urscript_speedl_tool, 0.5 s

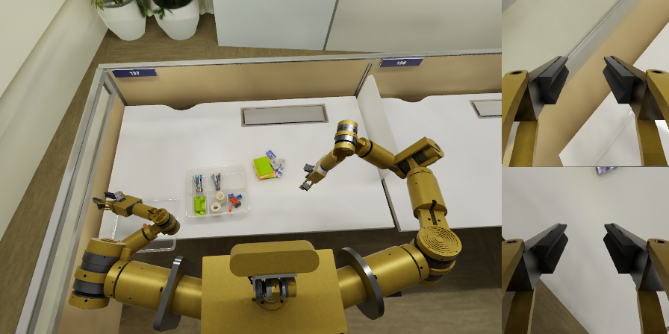R 235 1106 503, -15 98 14, 53 -4 85, 43. L -661 1120 440, -86 37 35, 51 52 68, 42. Camera 1266, 0 89 47, 100 1 0

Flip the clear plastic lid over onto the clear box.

speedl(in_tool([0.000, 0.000, 0.000, 0.00, 0.00, 0.00]), a=5) # right
rq_move(129) # right
speedl(in_tool([-0.042, -0.113, -0.056, 0.27, 0.11, -0.17]), a=5) # left
rq_move(133) # left
